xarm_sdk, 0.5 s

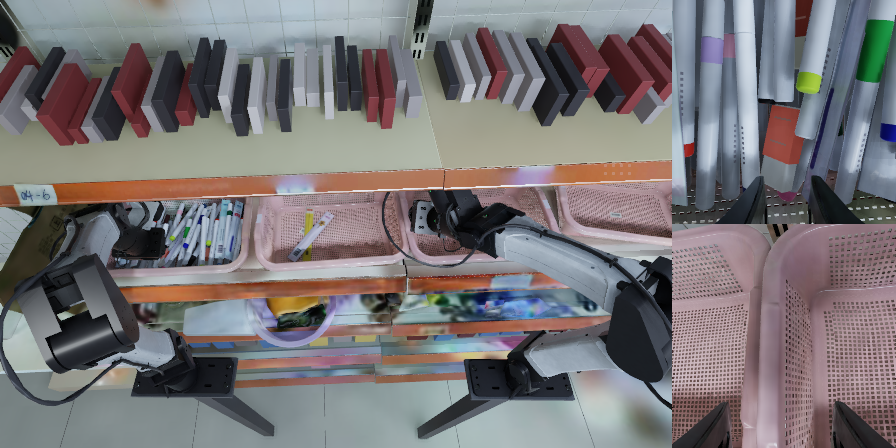R 321 -160 144, 65 21 -73, 8 -97 -22, 47. L 264 452 75, 31 -1 -95, -1 -100 1, 22. Camera -178 20 867, 55 1 -84, 1 -100 -1
right.set_servo_cartesian([320.9, -159.6, 144.2, -163.4, -40.5, -6.3])
right.set_gripper_position(405)
left.set_servo_cartesian([264.3, 451.9, 75.4, 179.7, -18.3, -0.2])
left.set_gripper_position(188)

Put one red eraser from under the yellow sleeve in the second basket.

right.set_servo_cartesian([320.8, -159.7, 144.1, -163.5, -40.5, -6.3])
right.set_gripper_position(401)
left.set_servo_cartesian([275.0, 455.5, 63.8, 179.4, -17.8, -7.1])
left.set_gripper_position(42)
